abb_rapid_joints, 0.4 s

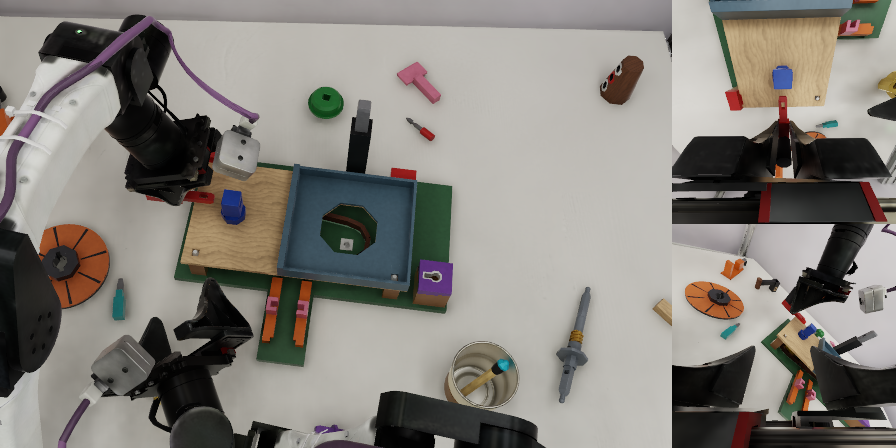R joints 78 130 68 65 55 -38, 254 166 104, 92 39 1, 31 -75 58, 89. L joints -13 123 113 -78 23 84, 405 180 106, -5 -39 -92, -99 12 0, 18. Camera -12 22 863, 44 -4 -90, -1 -100 4
T_ROB_R: MoveAbsJ [78.4,130.3,68.3,64.6,55.3,-38.5], vmax, fine, tool0;
T_ROB_R: g_MoveTo 89.4;
T_ROB_L: MoveAbsJ [-12.6,122.7,113.1,-77.8,22.9,83.8], vmax, fine, tool0;
T_ROB_L: g_MoveTo 17.6;

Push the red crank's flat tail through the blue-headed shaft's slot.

T_ROB_R: MoveAbsJ [78.4,130.3,68.3,64.6,55.3,-38.3], vmax, fine, tool0;
T_ROB_R: g_MoveTo 91.0;
T_ROB_L: MoveAbsJ [-14.0,122.6,113.0,-77.0,21.9,83.3], vmax, fine, tool0;
T_ROB_L: g_MoveTo 0.0;
